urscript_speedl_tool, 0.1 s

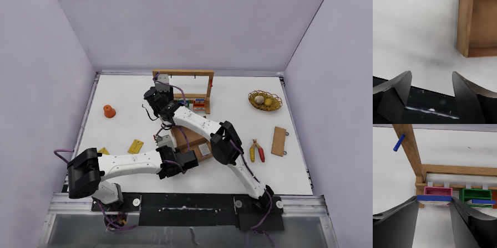R -103 818 618, -2 41 91, 100 -1 2, 43. L -58 888 282, -10 89 45, 94 -7 33, 63. Camera 974, 1 87 50, 100 -1 0

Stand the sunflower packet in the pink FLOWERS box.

speedl(in_tool([0.000, 0.000, 0.000, 0.00, 0.00, 0.00]), a=5) # right
rq_move(169) # right
speedl(in_tool([-0.010, 0.007, 0.019, 0.09, 0.02, -0.04]), a=5) # left
rq_move(80) # left
